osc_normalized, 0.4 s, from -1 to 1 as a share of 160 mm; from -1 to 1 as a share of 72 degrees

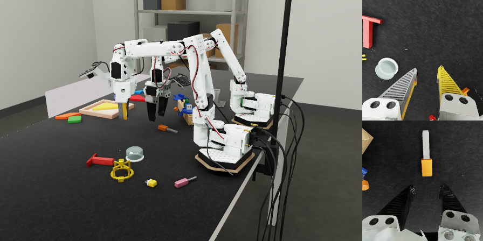R 218 4 38, 0 0 -100, 12 99 0, 27. L 230 123 78, 5 1 -100, 48 -88 2, 21. Camera -224 738 340, 42 -84 -35, -89 -45 0

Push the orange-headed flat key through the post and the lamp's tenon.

[-0.001, 0.007, -0.001, 0.002, -0.004, 0.018, 0.51, 0.003, -0.001, 0.012, 0.000, 0.000, 0.000, 0.60]
